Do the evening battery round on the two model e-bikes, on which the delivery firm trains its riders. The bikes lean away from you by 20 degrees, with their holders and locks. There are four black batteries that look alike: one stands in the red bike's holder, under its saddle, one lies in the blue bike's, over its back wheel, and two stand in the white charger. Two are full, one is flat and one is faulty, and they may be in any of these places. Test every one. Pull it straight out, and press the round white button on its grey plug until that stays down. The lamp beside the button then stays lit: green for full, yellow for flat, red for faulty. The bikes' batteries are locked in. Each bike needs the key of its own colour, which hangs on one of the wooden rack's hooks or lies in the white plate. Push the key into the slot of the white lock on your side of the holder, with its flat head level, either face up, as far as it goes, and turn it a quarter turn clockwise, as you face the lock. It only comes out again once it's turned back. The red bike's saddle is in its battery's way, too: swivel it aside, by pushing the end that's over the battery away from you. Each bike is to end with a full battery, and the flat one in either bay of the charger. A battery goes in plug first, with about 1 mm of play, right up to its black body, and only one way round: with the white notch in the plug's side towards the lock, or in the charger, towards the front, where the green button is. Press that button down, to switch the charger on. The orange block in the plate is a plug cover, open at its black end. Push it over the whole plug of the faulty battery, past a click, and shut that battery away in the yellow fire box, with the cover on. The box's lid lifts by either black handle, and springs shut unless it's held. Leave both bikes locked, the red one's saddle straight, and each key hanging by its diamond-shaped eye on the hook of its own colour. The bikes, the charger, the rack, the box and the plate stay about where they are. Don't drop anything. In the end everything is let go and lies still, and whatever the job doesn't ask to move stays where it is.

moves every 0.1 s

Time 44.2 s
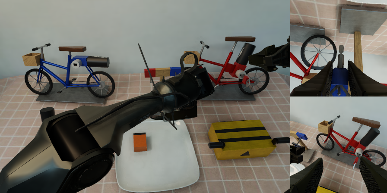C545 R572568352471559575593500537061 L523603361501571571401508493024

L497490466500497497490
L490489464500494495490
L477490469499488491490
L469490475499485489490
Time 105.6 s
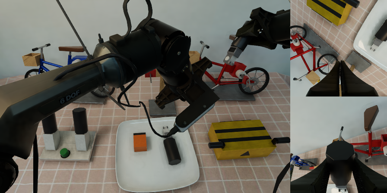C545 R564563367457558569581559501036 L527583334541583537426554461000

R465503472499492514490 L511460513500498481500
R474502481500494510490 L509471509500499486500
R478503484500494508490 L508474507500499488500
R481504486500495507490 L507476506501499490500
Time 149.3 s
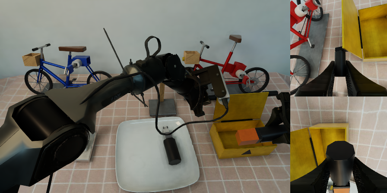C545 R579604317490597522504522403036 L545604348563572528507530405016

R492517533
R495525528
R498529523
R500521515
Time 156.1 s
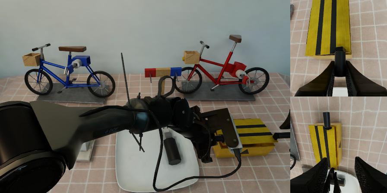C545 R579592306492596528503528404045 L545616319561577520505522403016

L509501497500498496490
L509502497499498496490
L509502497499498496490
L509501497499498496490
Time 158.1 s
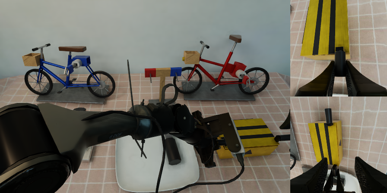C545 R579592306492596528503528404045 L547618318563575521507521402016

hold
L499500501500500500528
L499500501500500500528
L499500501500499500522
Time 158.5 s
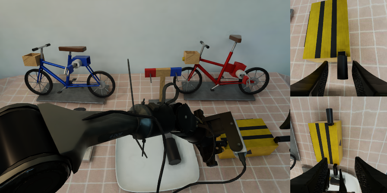C545 R579592306492596528503528404045 L549617318564574521507522403040

L496505500499499502505
L495505499
L496505499
L496505498
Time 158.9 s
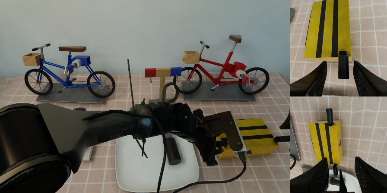C545 R579592306492596528503528404045 L548617319564574522508522403043

L497504498
L497504498
L488491495
L478479492
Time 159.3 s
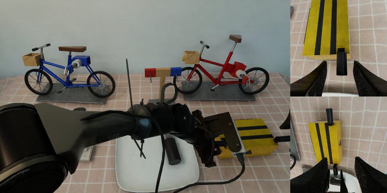C545 R579592306492596528503528404045 L546616317563575521507522403043

L469473492499498500523
L464474494498495499523
L461478496498492499513
L458487497497489499500
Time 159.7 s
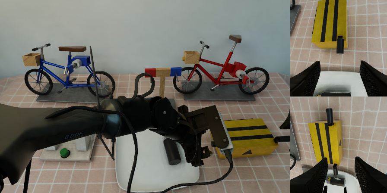C545 R579592306492596528503528404045 L535607314562575523512520403065

L456493498497485499500
L457497501497484499500
L457497504497482499500
L456496505498481499500
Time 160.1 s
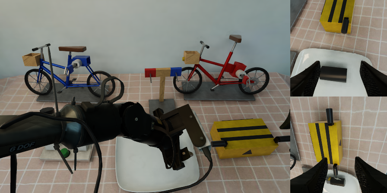C545 R579592306492596528503528404045 L521606313558576530528515405065

L460496506498482499500
L460496506498482498500
L458496506498481498500
L463496505499483498500
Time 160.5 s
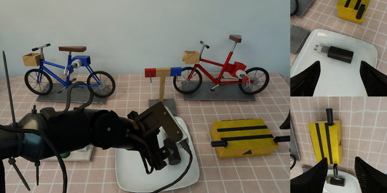C545 R579592306492596528503528404045 L507605313551577538546512412065

L462496506498482499500
L460496507498481499500
L466496506498483498500
L464497506498482499500
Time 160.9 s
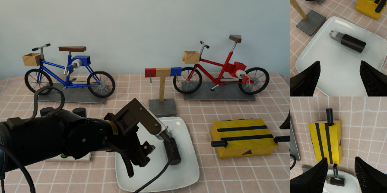C545 R579592306492596528503528404045 L495603314544578545563510423065

L461497506497480499500
L468498505497484499500
L465498506497483499500
L462498506496481499500
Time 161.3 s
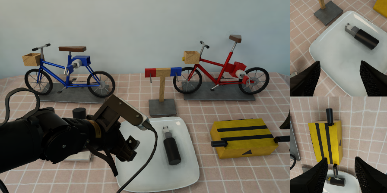C545 R579592306492596528503528404045 L484602316536579551577506436065

L469499505497484499500
L467499507497483500500
L463498509496481500500
L471498507497485500500
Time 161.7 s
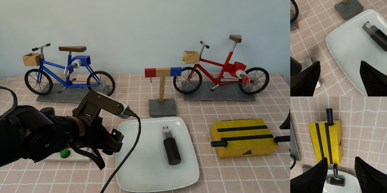C545 R579592306492596528503528404045 L475601318527580554587504450065

L469498509497484500500
L465497511497482499500
L471498510497485499500
L472496512497485499500
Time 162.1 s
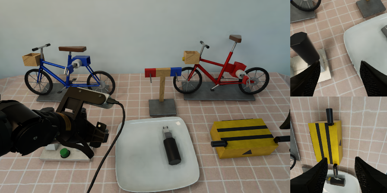C545 R579592306492596528503528404045 L463601320516583554595502469065

L473495514498485499500
L473494515498484499500
L476496514498487500500
L480497513498489500500
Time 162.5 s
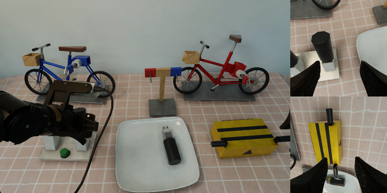C545 R579592306492596528503528404045 L455599324508583555599500484065

L484499511498492500500
L487500510499493500500
L489501509499494500500
L491501508498495500500
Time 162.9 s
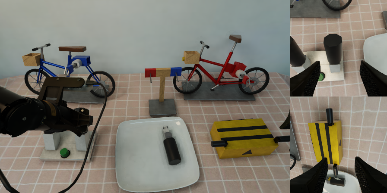C545 R579592306492596528503528404045 L451599326505584554600500492065

L491501508498495501500
L491501508498496501500
L492501508499496500500
L494501506
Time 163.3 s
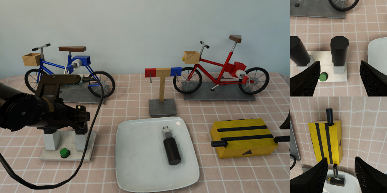C545 R579592306492596528503528404045 L449599327502585553600500496065

L497501505
L499501504
L500501504
L500501504
L500501504
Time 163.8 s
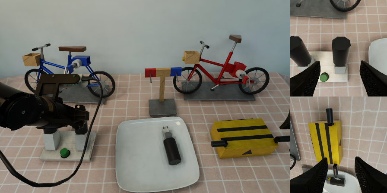C545 R579592306492596528503528404045 L448599328502585553600500497065

L500501503
hold
hold
hold
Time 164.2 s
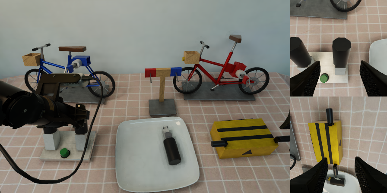C545 R579592306492596528503528404045 L448599328501585553600500497065

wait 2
L501509506
L502516510
L503518511
L503516510500500500483
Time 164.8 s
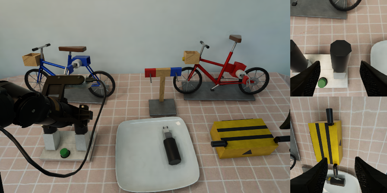C545 R579592306492596528503528404045 L449602331502585552600500497065

L501515508500500501483
L501514506500501501489
L501510506
L501509505
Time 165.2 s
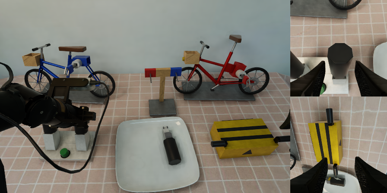C545 R579592306492596528503528404045 L449607333501585552600501497048

L500509504
L500509504
L500509504
L499507502
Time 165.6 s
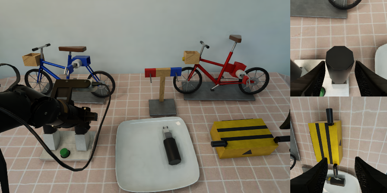C545 R579592306492596528503528404045 L450609335501585552600501496048

L499505501
L499503500
L499502499
L499502499
L500502499
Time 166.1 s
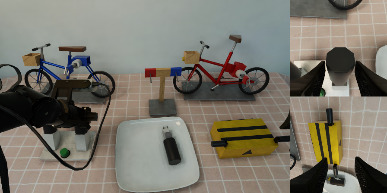C545 R579592306492596528503528404045 L449610335501585552600501496048

L500502498
L500501498
hold
hold
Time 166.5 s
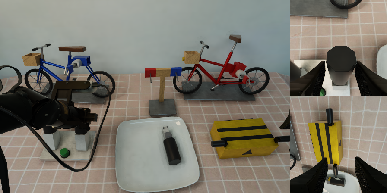C545 R579592306492596528503528404045 L449610335501585552600501497048

hold
L500500500500500500460
L500499500500500500460
L500499500500500500465
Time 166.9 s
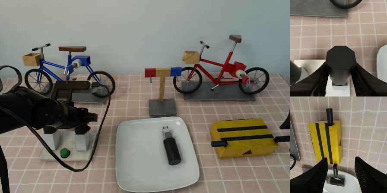C545 R579592306492596528503528404045 L449610335501585552600501497036

L500500500500500500465
L500500500500500500465
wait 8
L500499500501498500490
L500498500502496501490
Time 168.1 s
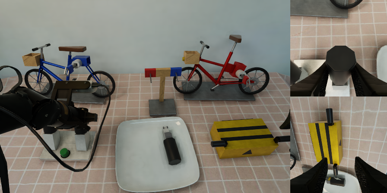C545 R579592306492596528503528404045 L449610335501585552600501497036

L500497500502498500490
L499496501502501499490
L500495502501504498490
L500493503501505497490
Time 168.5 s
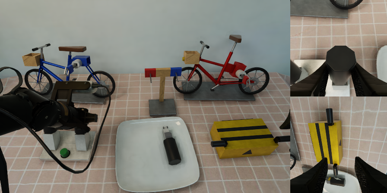C545 R579592306492596528503528404045 L449610335501585553600501496036

L500491504501502499490
L501488505501499500490
L501486506
L500485507
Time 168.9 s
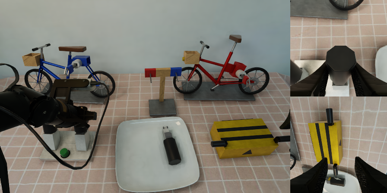C545 R579592306492596528503528404045 L449609335502585552600500497036

L500485508
L500486507
L501486507
L501486507
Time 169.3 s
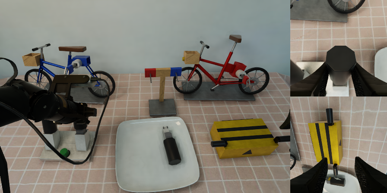C545 R579592306492596528503528404045 L449607337501585552600501497036

L501485507
L501486507
L501486507
L501486507
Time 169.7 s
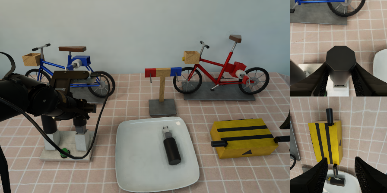C545 R579592306492596528503528404045 L449604338501585552600501497036

L501485507
L501487506
L502487506
L502486507
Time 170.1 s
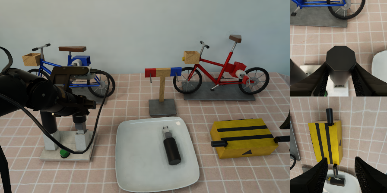C545 R579592306492596528503528404045 L449602339501585553600501497036

L502485507
L501487506
L501488506
L501488507
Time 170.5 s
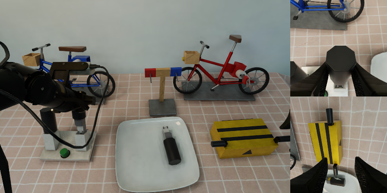C545 R579592306492596528503528404045 L449599340501585553600501497036

L502487507
L502489506
L501492505
L501494504
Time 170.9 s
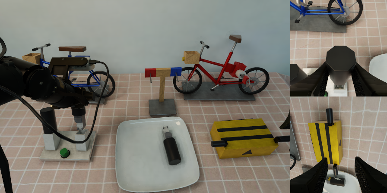C545 R579592306492596528503528404045 L449597341501585553600501497036

L501496503
L502496503
L502496503
L502496503
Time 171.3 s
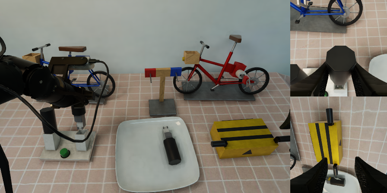C545 R579592306492596528503528404045 L449597342501585553600501497036

L501497502
L500498502
L500500501
hold
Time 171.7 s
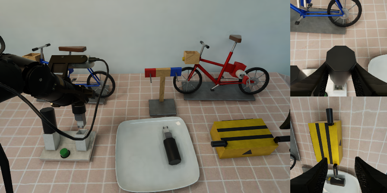C545 R579592306492596528503528404045 L450596342501585553600500497036

hold
hold
R493496505502493500460 L503494497501505507490
R485493510504485500460 L505488494502510513490
R478490515506478500469 L507484492504513518490
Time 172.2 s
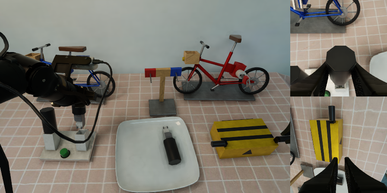C545 R577592307490595529511530405006 L450596341498585553599508490036

R474487518507475500489 L507479491506515519490
R473487519508475500500 L506477491507515519490
R473488519508475500500 L506477491507515520490
R473488519508475500500 L506479490506515520490
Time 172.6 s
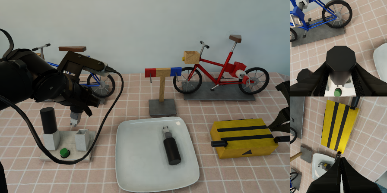C545 R569588312482593532535537414000 L453590339491581559592529474036

R472487518508475500500 L506480490506514520490
R471487517509476500500 L505481490506514520490
R471487516509476500500 L505481490506515520490
R471486516510476500500 L504482490506515520490
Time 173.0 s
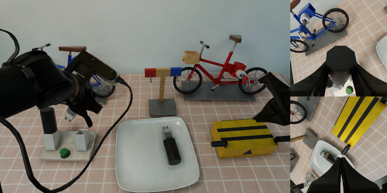C545 R561584316473590534556543430000 L456585336486575565579548462036

R470486515510476500500 L504484489506516521490
R469485514511476500500 L504485489506516521490
R469485514511476500500 L503485489506515521490
R469485513512477500500 L503485489506515521490
